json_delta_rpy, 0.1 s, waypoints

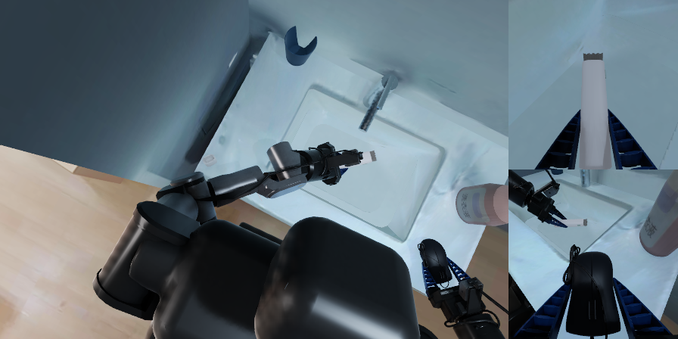R 199 -403 167, 62 50 -60, 63 -78 0, 58. L 375 -97 23, 44 -58 -69, -79 -61 0, 34. Camera 119 89 1173, 11 5 -99, 42 -91 0

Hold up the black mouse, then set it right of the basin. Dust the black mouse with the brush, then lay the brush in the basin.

{"right": {"position": {"x": -4.3, "y": -16.3, "z": -25.1}, "rotation": {"roll": 0.6, "pitch": -0.1, "yaw": -1.5}, "grip": 0.18}, "left": {"position": {"x": 0.3, "y": -2.5, "z": -3.6}, "rotation": {"roll": -0.2, "pitch": -0.1, "yaw": -0.1}, "grip": 0.54}}
